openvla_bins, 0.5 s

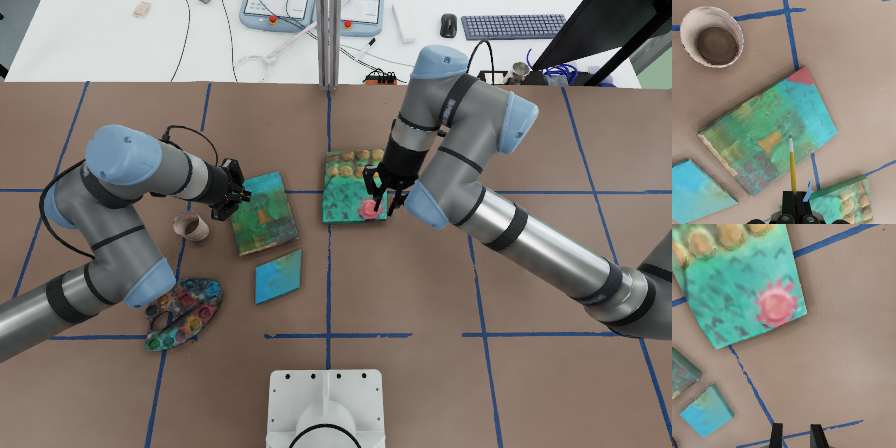R 107 -37 689, -17 68 71, 94 33 -10, 26. L -207 -64 703, 24 8 97, 21 -98 3, 5. Camera 829, 2 -34 -94

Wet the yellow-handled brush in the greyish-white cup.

128 128 128 128 128 128 77 58 129 87 86 107 51 0
